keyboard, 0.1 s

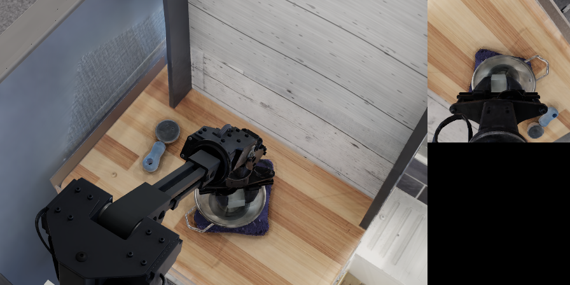R 29 819 340, 1 100 2, -99 2 -15, 23. Camera 858, 0 89 46, 100 0 0

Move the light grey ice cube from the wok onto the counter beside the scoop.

> d1 r1 s1 x13
